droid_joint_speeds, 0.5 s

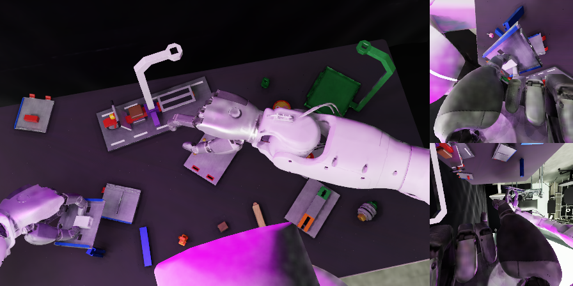R joints 77 -46 2 103 -100 -17 3, 442 43 263, 16 70 -69, -74 -38 -56, 31, tips -50 -74 200, -48 -114 200, -28 -77 98, -6 -78 91, 12 -85 82. L joints 48 -90 29 107 -98 16 28, 336 289 164, -24 -35 -90, 94 -32 -13, 21, tips -45 82 194, -45 112 195, -26 79 99, -6 81 93, 13 87 83. Camera 172 34 1059, 29 -6 -96, -21 -98 0

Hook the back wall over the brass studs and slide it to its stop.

[0.09, 0.16, 0.01, -0.27, 0.01, -0.09, 0.66, 0.67, 0.000, 0.000, 0.000, 0.000, 0.000, 0.000, 0.000, 0.000, 0.000, 0.000, 0.000, 0.000, 0.000, 0.000, 0.000, 0.27, 0.68, 0.16, -0.27, 0.42, 0.66, -0.29, 0.95, 0.000, 0.000, 0.000, 0.000, 0.000, 0.000, 0.000, 0.000, 0.000, 0.000, 0.000, 0.000, 0.000, 0.000, 0.000]
